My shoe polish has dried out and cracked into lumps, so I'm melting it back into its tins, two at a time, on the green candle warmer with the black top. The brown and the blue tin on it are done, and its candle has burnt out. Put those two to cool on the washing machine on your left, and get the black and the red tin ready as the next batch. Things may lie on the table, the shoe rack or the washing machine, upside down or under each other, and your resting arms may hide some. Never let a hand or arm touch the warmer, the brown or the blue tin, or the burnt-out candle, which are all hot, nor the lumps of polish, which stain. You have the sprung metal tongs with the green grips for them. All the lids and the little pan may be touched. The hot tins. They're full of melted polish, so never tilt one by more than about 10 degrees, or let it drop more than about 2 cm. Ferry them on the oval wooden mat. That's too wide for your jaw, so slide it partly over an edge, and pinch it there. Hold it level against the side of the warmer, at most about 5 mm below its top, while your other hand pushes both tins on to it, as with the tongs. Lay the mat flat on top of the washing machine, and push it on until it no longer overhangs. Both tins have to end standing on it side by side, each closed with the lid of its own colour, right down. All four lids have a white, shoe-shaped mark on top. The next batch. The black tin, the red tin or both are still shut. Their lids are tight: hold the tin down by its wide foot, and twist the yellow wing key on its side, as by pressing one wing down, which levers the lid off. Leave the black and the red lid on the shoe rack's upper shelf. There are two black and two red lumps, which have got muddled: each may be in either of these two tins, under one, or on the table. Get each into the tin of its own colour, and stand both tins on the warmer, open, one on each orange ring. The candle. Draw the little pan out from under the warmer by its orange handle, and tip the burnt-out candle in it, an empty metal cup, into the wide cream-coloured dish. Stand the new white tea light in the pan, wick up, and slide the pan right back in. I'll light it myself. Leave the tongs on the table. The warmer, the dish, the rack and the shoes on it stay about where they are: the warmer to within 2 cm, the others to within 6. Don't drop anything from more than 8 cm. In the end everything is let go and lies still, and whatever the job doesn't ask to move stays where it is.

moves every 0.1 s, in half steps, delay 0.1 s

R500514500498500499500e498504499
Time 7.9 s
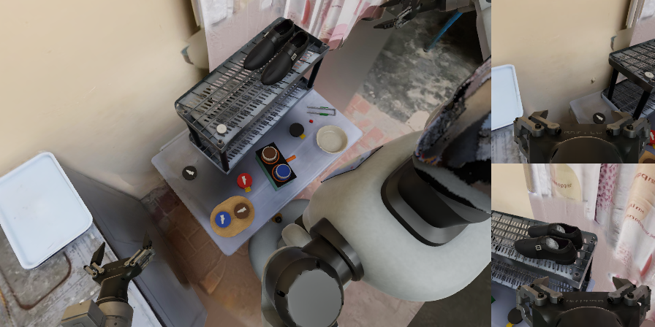C569 R611652452424559528535500594102e684634345 L429651267476558577596501529102e521619160

R498550496495502493500e497512495
R498600487492502488500e492526488
R488646474488500484500e488540484
R476680458486498480500e482548481
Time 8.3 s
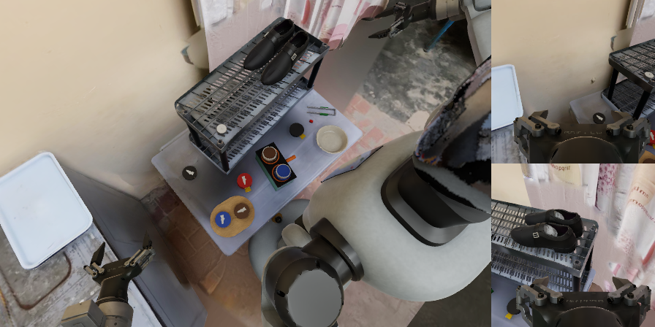C569 R612671450430567526536502593102e682639344 L429651267476558577596501529102e521619160

R461700439484494476500e476556479
R444708419484488476500e469562478
R426704403487484478500e463564478
R408692390490478478500e459564480
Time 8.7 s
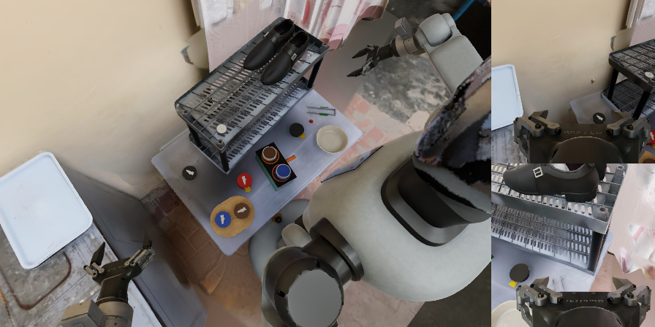C569 R603713436443581515531504595102e677650340 L429651267476558577596501529102e521619160

R393670379493472481500e454562483
R383642382498470485500e451558486
R380618385501470490500e452552488
R385590394502470494500e455544490
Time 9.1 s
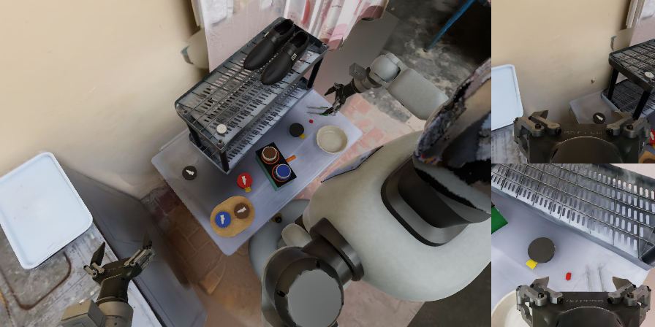C569 R585742415452588504515503599102e669660337 L429651267476558577596501529102e521619160

R398564410504474495500e460536494
R419540434504480498500e469528496
R448520459503488500500e481516497
R478506486e493506499
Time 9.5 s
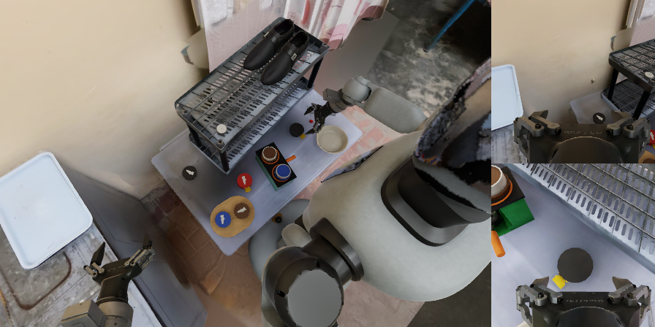C569 R567755398455589499498501600102e662667335 L429651267476558577596501529102e521619160

R494498498
R499498502
hold
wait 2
R494508500500500500484
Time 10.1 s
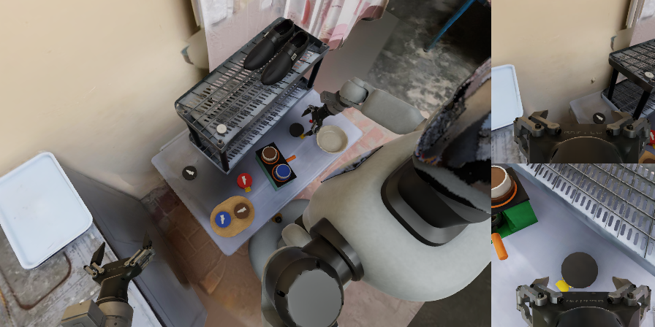C569 R566754398455589499498500600102e661668335 L429651267476558577596501529102e521619160

R489516501500500500484
R486522498500500500489
R487520499
R489518498
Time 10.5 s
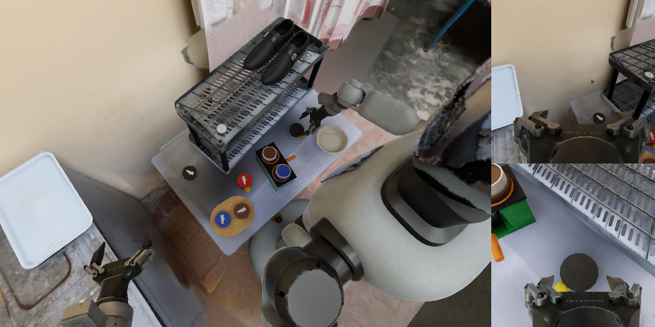C569 R564758398455589499498500600087e659669335 L429651267476558577596501529102e521619160

R490516499
R491512498
R493512499e485512492
R492514501e483514493
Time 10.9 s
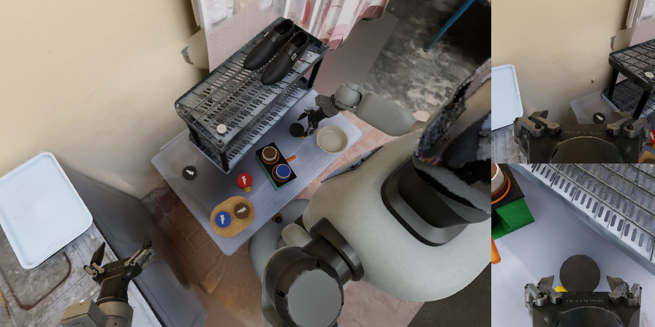C569 R563760398455589499498500600087e657670335 L429651267476558577596501529102e521619160

R490514499
R494506500499500502473
R496502499499500502473
R498500499500500500480
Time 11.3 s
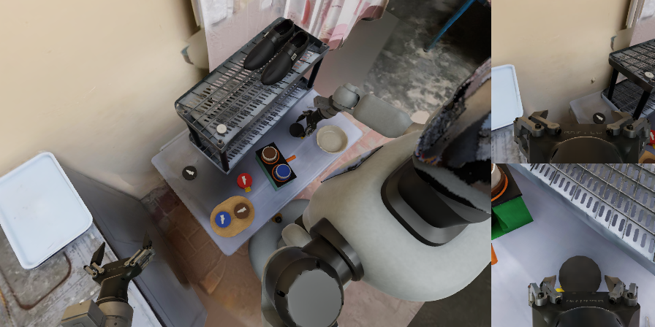C569 R562762398455589499498500600070e655672334 L429651267476558577596501529102e521619160

R498500499500500500490
R498500499500500500490
R498500499500500500490
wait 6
R500488500
R500476500
R497444497500498503490
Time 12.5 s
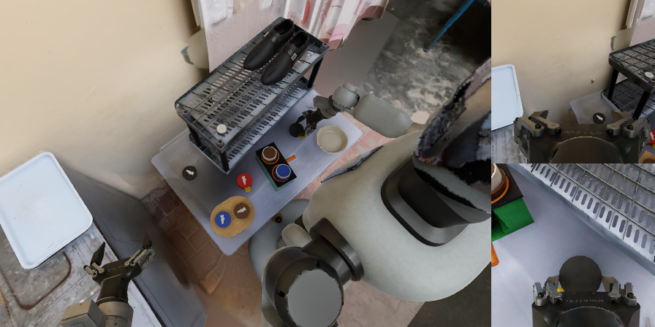C569 R561760398455589499498500600070e656671334 L429651267476558577596501529102e521619160

R494418495498498506490
R482406479495492517490
R472406462495486527490
R473418452493486529490e518496468
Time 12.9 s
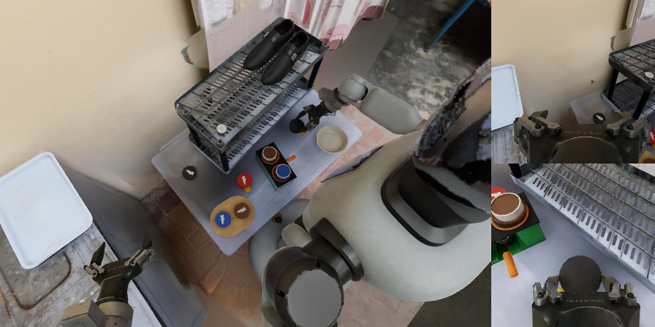C569 R557743392445583493492503600070e660669333 L429651267476558577596501529102e521619160

R474426454493486529490e511500470
R479448466494490522490
R490468481497494513490
R494484492498498506490
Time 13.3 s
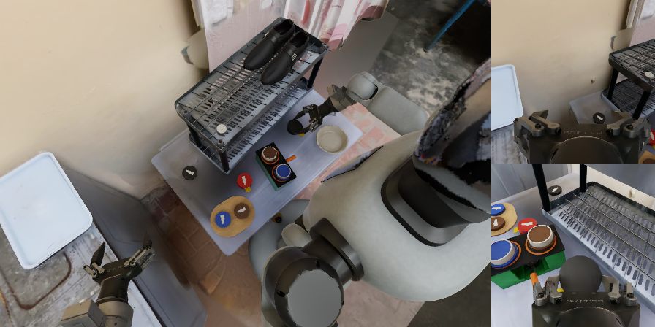C569 R553731385434574485484505599070e663668329 L429651267476558577596501529102e521619160

R497494497
hold
hold
R472486481498496509490e491506498
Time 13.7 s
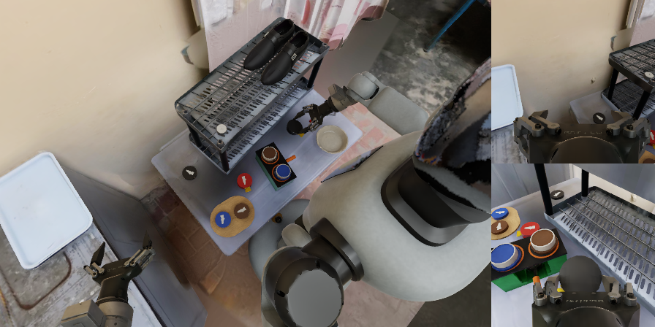C569 R553731385434573485484506599070e661669329 L429651267476558577596501529102e521619160

R397444426491484532490e470522495
R314378358483468562490e441542494
R272306305477458584490e415554494
R363366374485472553490e443534498
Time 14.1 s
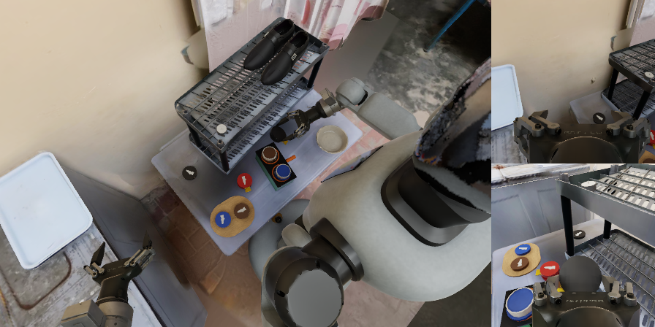C569 R521708360416540464463506593070e653674328 L429651267476558577596501529102e521619160

R381330366485470559490e433534500
R375252330478462582490e409538500
R416318368485472559490e432528499
R456338395488476550490e439520503
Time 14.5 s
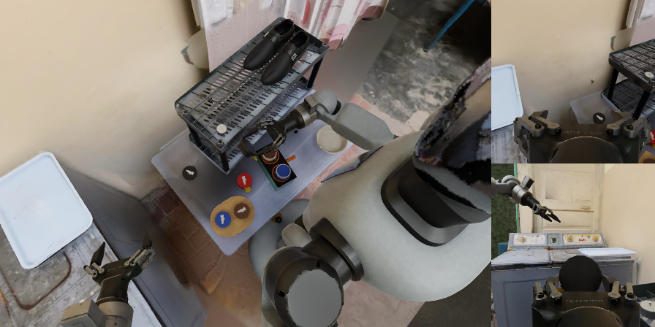C569 R500670331418498443444496582070e638682327 L429651267476558577596501529102e521619160

R473318397482474556490e434518503
R484348409486478546490e441516501
R496442465497492519490e477506501
R500488494
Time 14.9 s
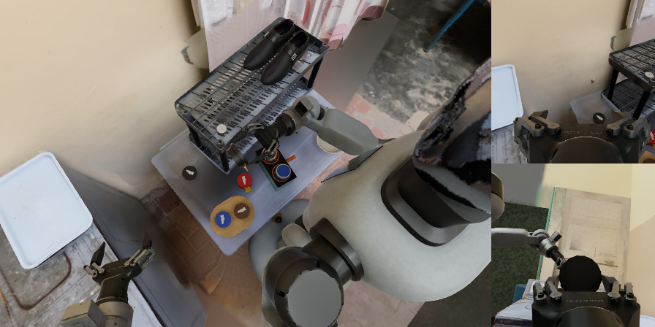C569 R497645316430471435436486575070e629684327 L429651267476558577596501529102e521619160

hold
hold
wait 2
L509504511503504497500e494500500
L535512539508512485500e479498500
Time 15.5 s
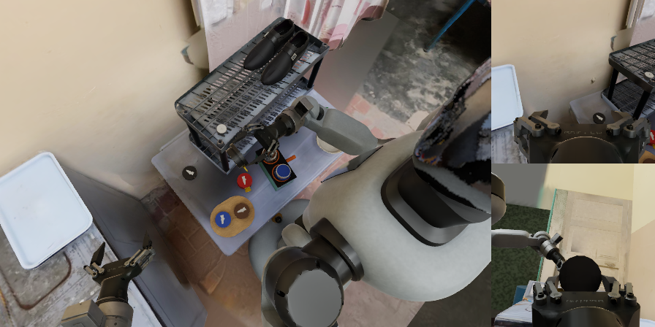C569 R497644316430471435436485575070e629684327 L430651268477558578596500528102e519619160

L573520572516522469500e456494501
L605522595523532456500e438492504
L630518601526538446500e423488509
L647506597527540436500e410486514
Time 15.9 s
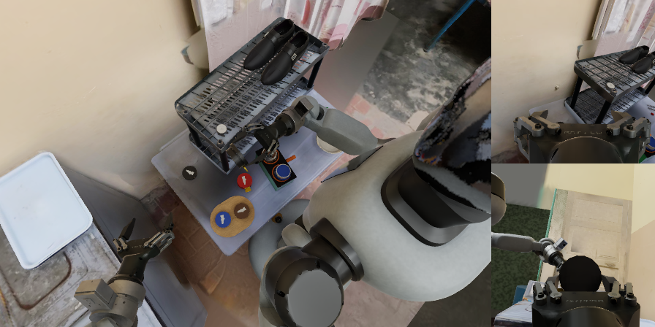C569 R497644316430471435436485575070e629684327 L451654286511546588595469504102e508617161

L650494581526540427500e404482522
L639484563523536422500e398480528
L618480545518530422500e400478535
L593478531512524423500e403476540
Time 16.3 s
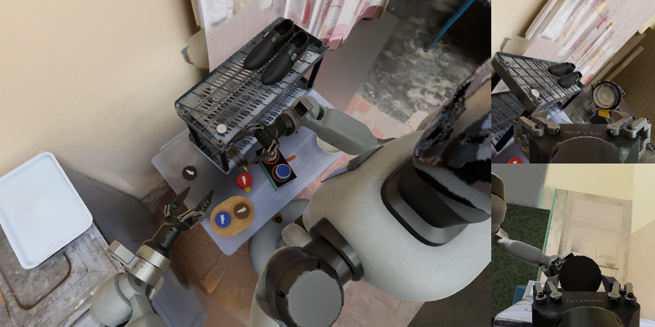C569 R497644317430471435436485576070e629684328 L480650301551511585561426473102e489613167

L565482520505516427500e411474544
L538494515500510436500e419476546
L519504509496506446500e431478546
L505512507493502457500e444482539
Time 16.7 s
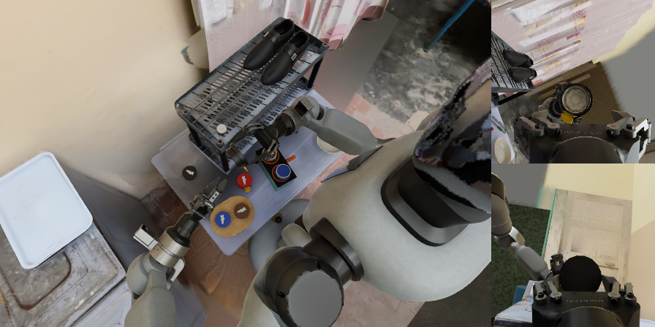C569 R497644317430471435436485576070e629684328 L489646304557482580517407467102e473609175

L499514504494500468500e460486531
L497510500496498483500e479490518
L497506500e492494506
hold
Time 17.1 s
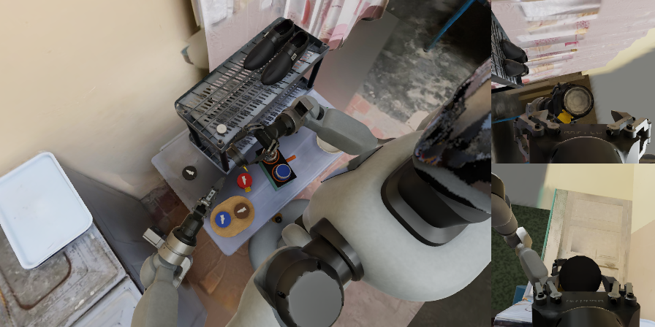C569 R497644317430471435436485576070e629684328 L489648305553476581504405470102e466606180

hold
hold
hold
L503498508500500500477
L510496516500500500477
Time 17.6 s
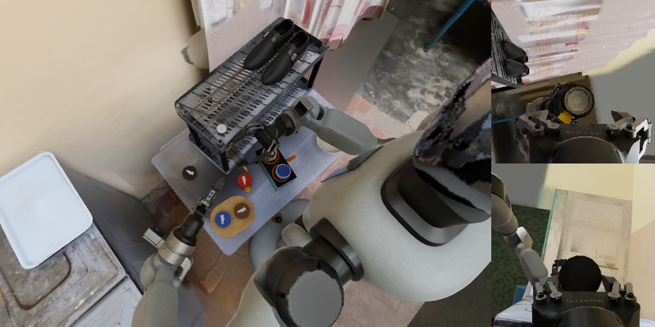C569 R497644317430471435436485576070e629684328 L489648306553476582504405470096e465606181

L515494519500502500483
L515494519500502500495
L514494518
L512494513
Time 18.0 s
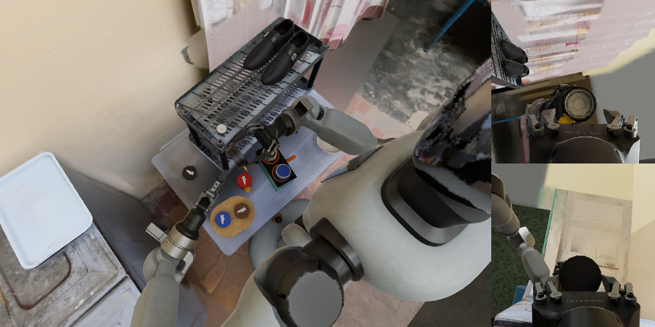C569 R497644317430471435436485576070e629684328 L491647309553477581504405470079e463605183

L511494512
L511496512
L511496512
L509496511
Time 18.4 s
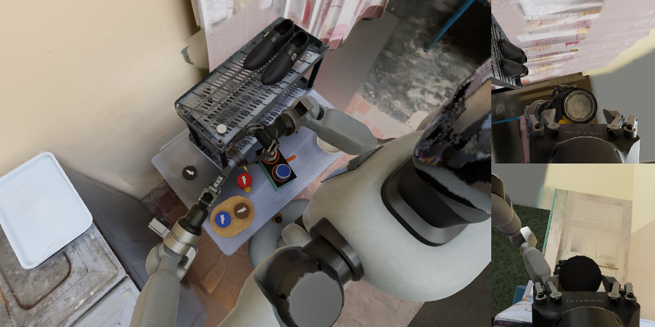C569 R497644317430471435436485576070e629684328 L493646312553477581504405470079e461605185

L509496508
L509496508
L508496507
L508496507
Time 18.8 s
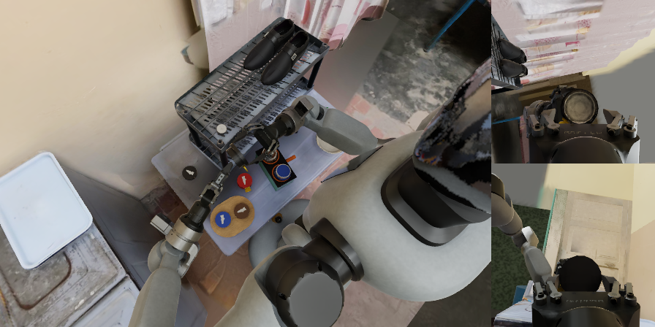C569 R497644317430471435436485576070e629684328 L494646313553476581504405470079e459604186

L506498508
L508498507
L508498507
L509496508
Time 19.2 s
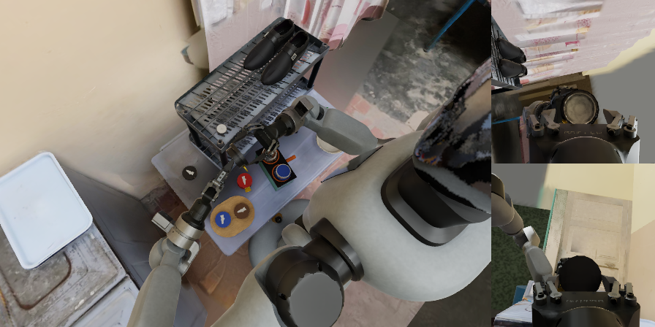C569 R497644317430471435436485576070e629684328 L494646315553476581504405470079e458603188

L508496509
L508496507
L508498507
L506498505
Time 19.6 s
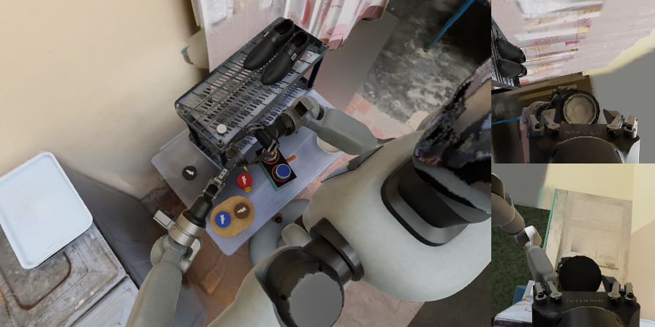C569 R497644317430471435436485576070e629684328 L495645316553476581504405470079e457603189

L506498502500500500471
L504498501500500500471
L503498500501500498480
L502500501500500500491
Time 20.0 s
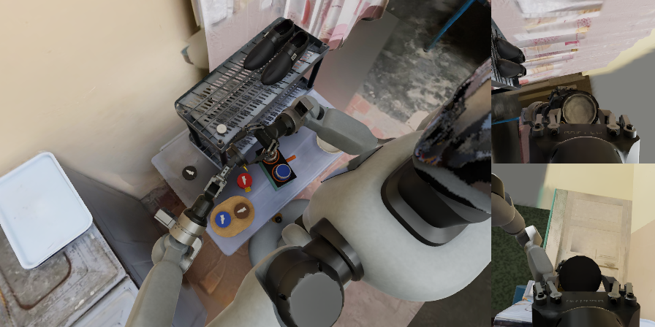C569 R497644317430471435436485576070e629684328 L496645317553476581504405470060e456602190

L500500500500500500491
L501500498500500500491
hold
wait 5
R500500500498500499519
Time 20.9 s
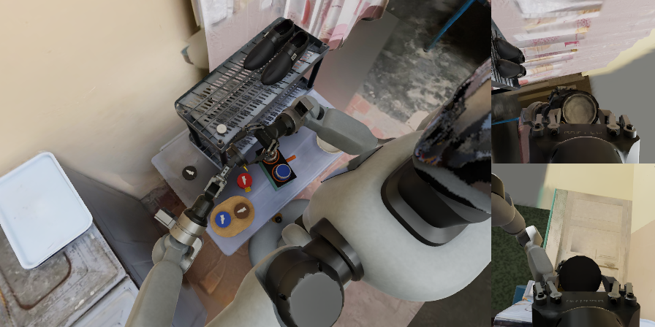C569 R497644317430471435436485576070e629684328 L496645317553476581504405470060e456602190

R500500500500500500519
R500502500500500500515
R500502500500500500505
hold
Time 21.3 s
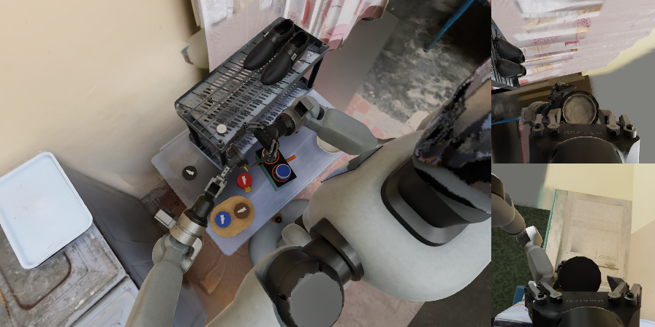C569 R497644316430471435436485576088e629684328 L496645317553476581504405470060e456602190

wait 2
R505506507
R511508512
R515510519
R517512517e529488528
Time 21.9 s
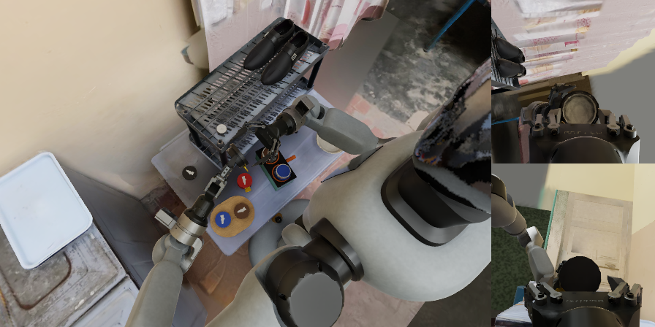C569 R499645318430470435436485575088e630684329 L496645317553476581504405470060e456602190

R515512516e529486531
R512512513
R511508512
R506506508
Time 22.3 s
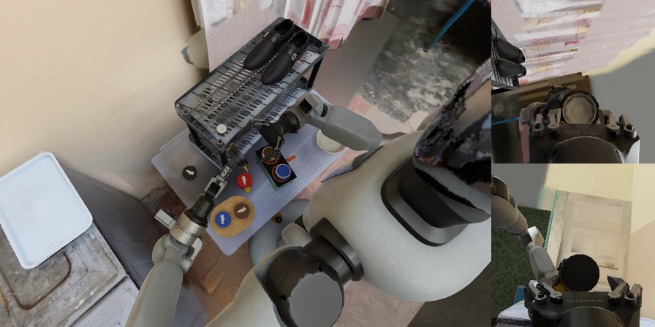C569 R501646320430470435436485575088e634682332 L496645317553476581504405470060e456602190

R505506510
R509506511
R511508512
R506506508e514492512
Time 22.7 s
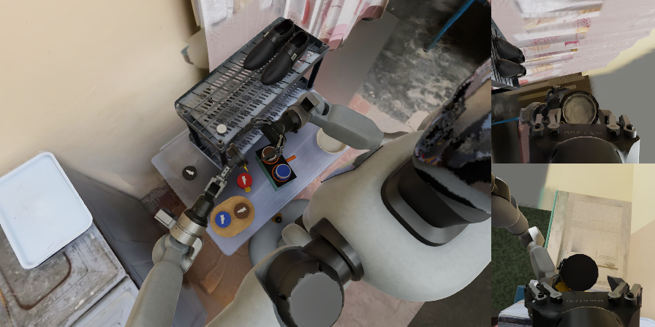C569 R503647322430470435436485575088e635682333 L496645317553476581504405470060e456602190

R502504504e511494512
R499504502
hold
hold
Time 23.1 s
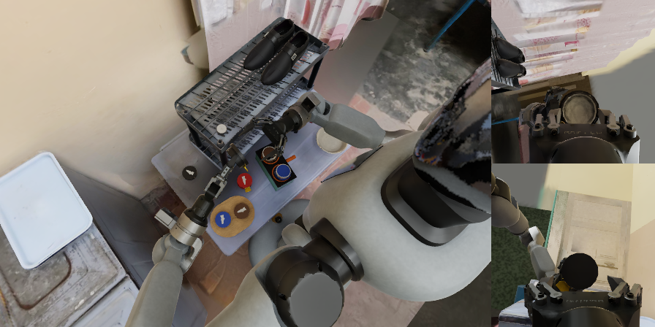C569 R503647322430470435436485575088e636681334 L496645317553476581504405470060e455602191

hold
L504516501495502503490e495496506
L514560505485508514490e483490522
L527618502472514529490e466482545
L526674491462520544490e459478562
L514714472456524557490e449470586
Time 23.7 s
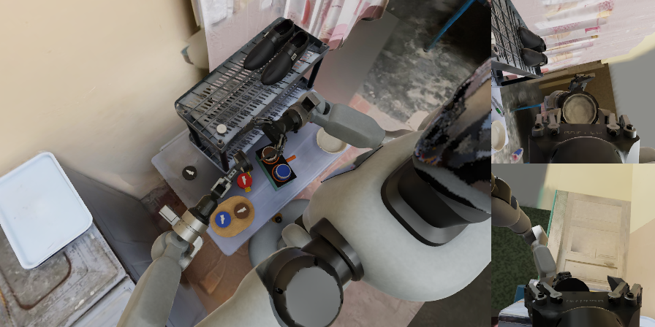C569 R503647322430471435436485575088e636681334 L500662317561496579516403483060e451599197

L491740452453530568490e446466607
L461748432454534577490e450472621
L424738423460538582490e456476632
L392714426467542583490e467484641
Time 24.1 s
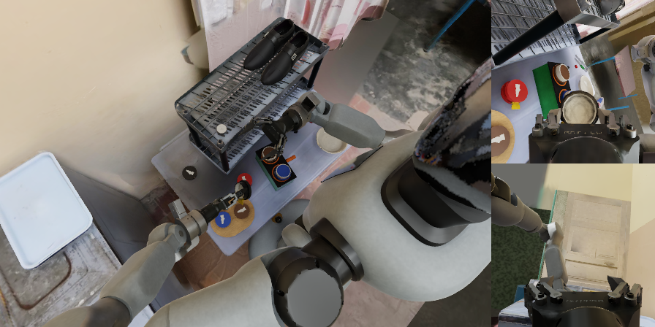C569 R503647322430471435436485575088e636681334 L495717305561559552568427503060e441594222

L366680446477544581490e478492643
L356642473487546576490e489498640
L358606501495544570490e500502630
L376574527503540561490e508506616
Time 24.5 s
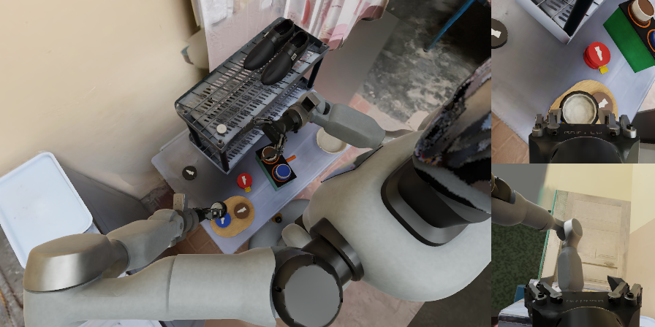C569 R503647322430471435436485575088e636681334 L468748299531591529595474482060e437592249

L402550539506536548490e512508596
L430530537505528534490e513510570
L456516526504516520490e508506542
L481506510502506507490e504502517
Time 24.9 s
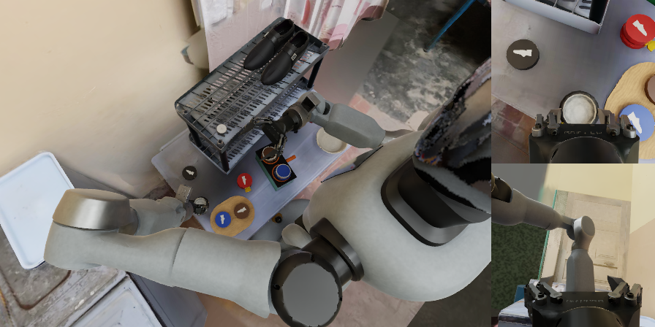C569 R503647322430471435436485575088e636681334 L453755306513595529593499463060e439593265

L491504498
L494502498
L496502499
L496500499
